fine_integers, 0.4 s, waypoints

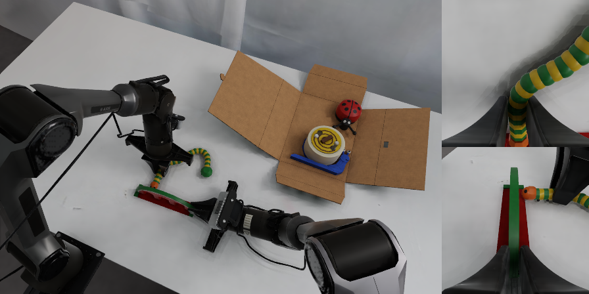R 220 103 21, -6 93 -35, 100 7 1, 8. L 278 225 19, -25 -2 -97, 7 -100 1, 15. Camera 26 -50 732, 45 20 -87, 41 -91 0
22019,10293,2052,-14021,-15148,-9836,792,27791,22496,1865,30983,1105,-4013,1498

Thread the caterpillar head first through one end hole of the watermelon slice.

21776,10334,2017,-14025,-15184,-9799,0,27061,22168,1865,31039,550,-3960,0
